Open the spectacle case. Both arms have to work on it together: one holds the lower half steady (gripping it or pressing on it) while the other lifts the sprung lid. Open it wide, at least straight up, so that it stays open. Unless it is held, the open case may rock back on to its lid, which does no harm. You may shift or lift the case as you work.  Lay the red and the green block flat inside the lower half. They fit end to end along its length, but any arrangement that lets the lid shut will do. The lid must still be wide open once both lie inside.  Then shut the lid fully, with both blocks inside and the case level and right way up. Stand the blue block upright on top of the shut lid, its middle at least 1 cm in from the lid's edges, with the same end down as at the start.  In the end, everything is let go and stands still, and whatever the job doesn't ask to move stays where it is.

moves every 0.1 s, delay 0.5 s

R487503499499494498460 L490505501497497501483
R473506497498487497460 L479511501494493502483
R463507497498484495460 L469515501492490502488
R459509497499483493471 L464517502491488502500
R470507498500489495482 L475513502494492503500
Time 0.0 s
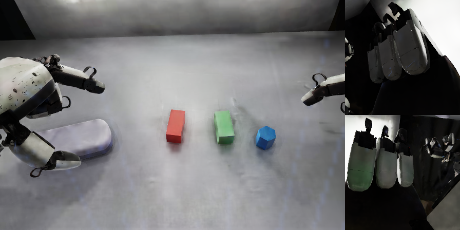C554 R557596313435575489541523412095 L461589315584554494528467590094

R470506499501490495492 L475513501494492503500
R465508497501488492500 L470515501493490502500
R471505498502491494500 L476513500494492502500
R467505496503490494500 L474514501494492502500
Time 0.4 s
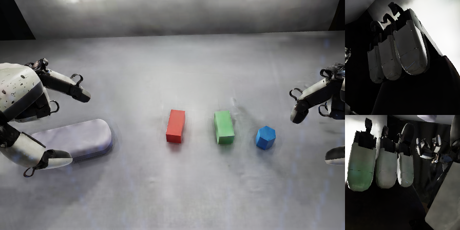C554 R549598312442578477556517419052 L455592315584554498520473594080

R464507495503488492500 L470516502494490501500
R471505497503491494500 L475515501495492501500
R468504496505491494500 L475515500495491501500
R466506495506490491500 L471517500494489501500
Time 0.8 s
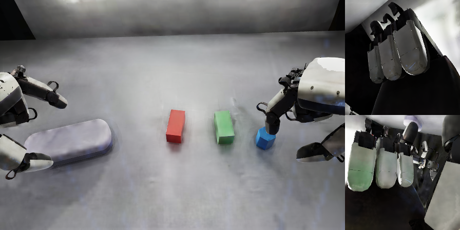C554 R539600312454584471568512428040 L444597316583556504508481598080

R471505496505492493500 L476516499494491501500
R469504494505492495500 L480516500495492500500
R470504494505493494500 L484517500496492499500
R473504495506493494500 L484518500496492499500
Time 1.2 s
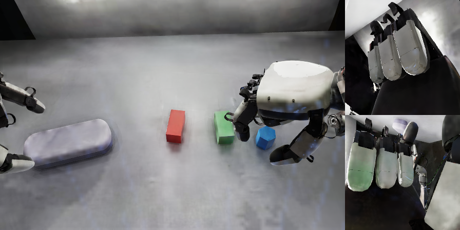C554 R530603311466589470577508437040 L435600317581557510497487599080

R478502495504494496500 L490514498497495499500
R481502494503495497500 L496513498498497498500
R484502497504496497500 L500512499498497497500
R485502497504497498500 L502512499498497497500
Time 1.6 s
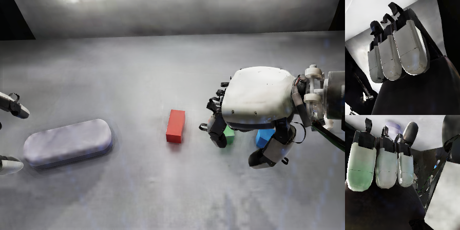C554 R521605311479594474583503445040 L427605317580558516486492599080

R485501496503497499500 L502511499498498497500
R486501495502497499500 L502510499498498498500
R487501496503497498500 L501510499498498498500
R487501496503497498500 L502510499498498498500
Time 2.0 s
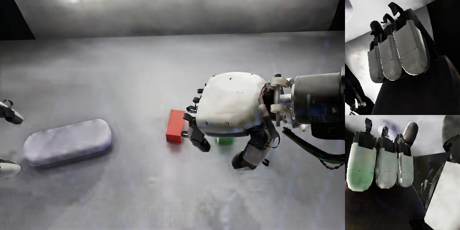C554 R515606310487597478587501450040 L424609318580556520479496598079

R488500496 L501509499
R491500496 L501506498
R495500497 L500504498
R496500497 L500503499
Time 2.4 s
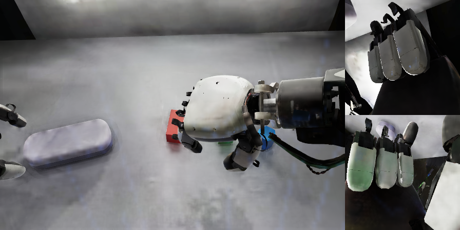C554 R512607310490598483588500453040 L424611318581554521476498597079

R496500497 L500503499
R497500497 L500503499
R497500497 L499503498
R497499497 L499503498
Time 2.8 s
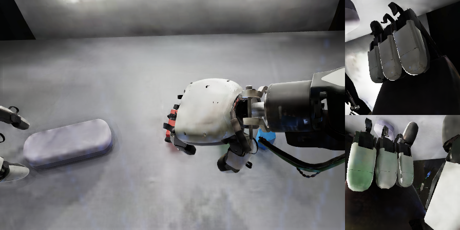C554 R509607310492598485589500454039 L425613318582553522475499597079

R496499497 L500503498
R496500497 L500502499
R497500498 L500502499
R497500498 L499502499
R497500498 L499502499
R497500497 L499502499
R496499497 L500502499
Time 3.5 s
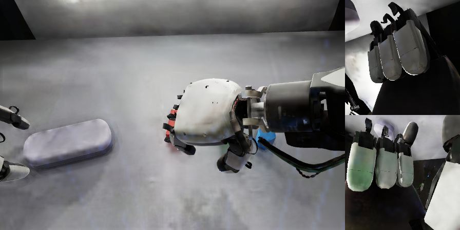C554 R509607310492598485589500454039 L425613318582553522475499597079

R497500498 L500502499
R497500498 L500502498
R497499498 L499502498
R498499498 L499502499
R498500498 L499502499
R498500499 L500502499
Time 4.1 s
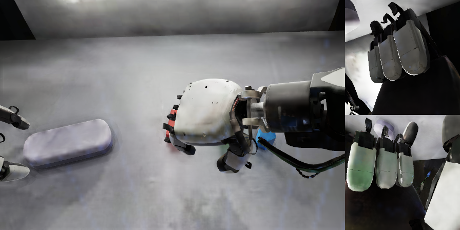C554 R509607310492598485589500454039 L425613318582553522475499597079

R498500499 L500502499
R498500498 L500502499
R498500498 L500502499
R498500498 L500502499
R498499498 L500502499
R487501495505497498500 L504508501
R476503493510493496500 L509513503
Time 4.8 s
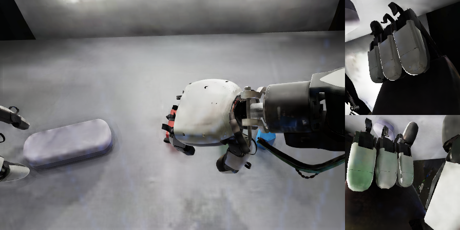C554 R509607309492599485589500454039 L425613318582553522475499597079

R465503487512490496500 L514513503
R460503484513489496500 L516510502
R459503483513490496500 L516506502499500498500
R459503483513490496500 L515503502
R460504484513490496500 L510503500499500499460
R460504484513490495500 L505503499499500499460
R460505483513490495500 L501503499499500500460
